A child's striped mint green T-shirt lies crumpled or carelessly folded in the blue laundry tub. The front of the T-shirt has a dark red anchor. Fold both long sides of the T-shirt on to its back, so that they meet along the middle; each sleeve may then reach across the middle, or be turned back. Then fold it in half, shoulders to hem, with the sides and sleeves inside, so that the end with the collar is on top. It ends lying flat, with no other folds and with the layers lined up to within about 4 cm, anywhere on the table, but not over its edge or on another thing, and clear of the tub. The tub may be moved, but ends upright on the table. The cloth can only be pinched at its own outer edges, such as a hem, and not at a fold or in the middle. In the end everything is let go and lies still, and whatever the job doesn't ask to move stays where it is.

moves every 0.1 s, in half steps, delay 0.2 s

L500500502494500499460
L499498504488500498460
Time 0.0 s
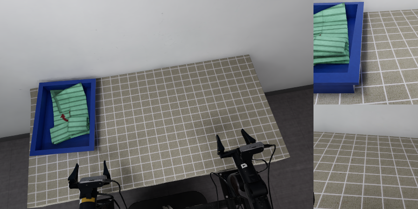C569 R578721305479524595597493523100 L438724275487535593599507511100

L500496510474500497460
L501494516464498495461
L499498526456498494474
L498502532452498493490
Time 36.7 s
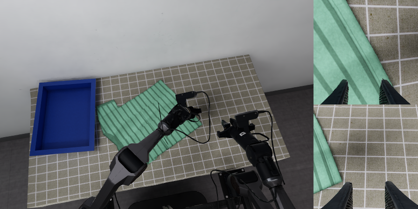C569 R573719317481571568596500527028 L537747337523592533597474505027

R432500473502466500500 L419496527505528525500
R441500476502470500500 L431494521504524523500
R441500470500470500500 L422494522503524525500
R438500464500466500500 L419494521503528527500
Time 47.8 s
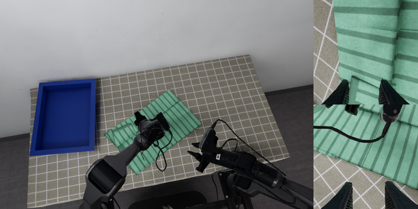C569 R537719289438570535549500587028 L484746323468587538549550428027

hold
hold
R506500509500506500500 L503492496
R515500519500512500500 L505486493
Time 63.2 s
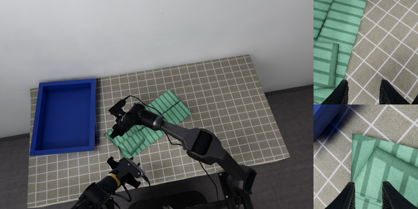C569 R457742313455589496558532575024 L482720276542574553577502436027

R480536478494498497500
R485526481
R489522486
R490520488
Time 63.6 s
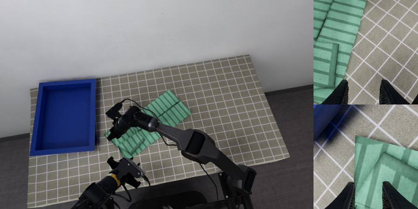C569 R454748311456590494557533575024 L482720276542574553577502436027

R488522488
R488522488496500497500
R488522488
R492518488
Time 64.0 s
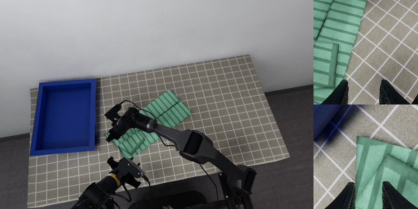C569 R453751310457590493557533575024 L482720276542574553577502436027

R496514489
R498508489
R498506491
R498506489
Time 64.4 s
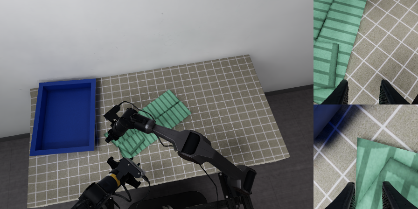C569 R452752310457590493557533575024 L482720276542574553577502436027

R500508490
R500506492
R501506494
R501504496
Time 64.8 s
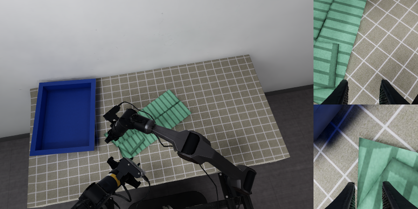C569 R452752309457590492557534575024 L482720276542574553577502436027

R500502500
hold
hold
hold
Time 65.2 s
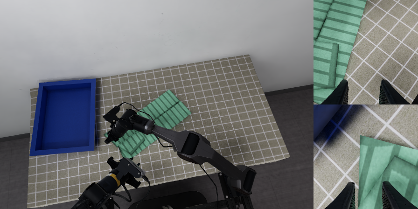C569 R452753309458590492558534575024 L482720276542574553577502436027

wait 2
R494502501502500502500
R490504500501500504500
R485506501503502507500
R481508502504502509500
R481508502505502507500
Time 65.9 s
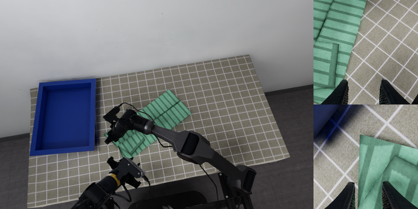C569 R451753309457590492558534574024 L482720276542574553577502436027

R481512502505502507500
R483514503503502507500
R483510503503502507500
R485512503
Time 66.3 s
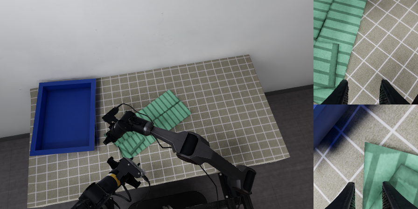C569 R448754309454589494557535575024 L482720276542574553577502436027

R485516503
R489516504
R491516504
R491514504
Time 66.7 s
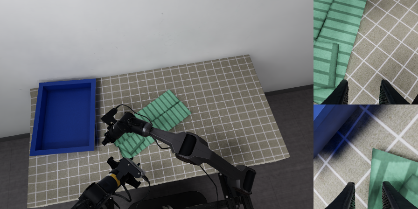C569 R446757308453588494557535574024 L482720276542574553577502436027

R489510504
R489512502
R490516500
R492518500
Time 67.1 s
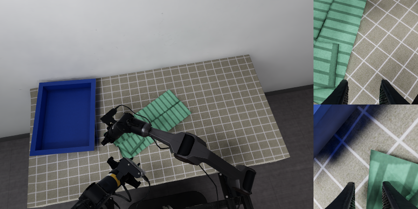C569 R445758309452588494557536574024 L482720276542574553577502436027

R492522500
R494528501
R496528499
R498532498
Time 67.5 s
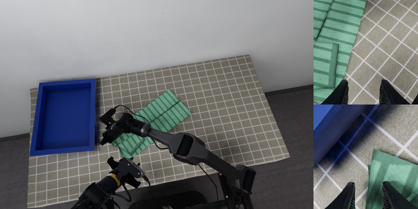C569 R443758309450587495556536574024 L482720276542574553577502436027

R500500500500500500500
R500500500
R502504500
R502504500
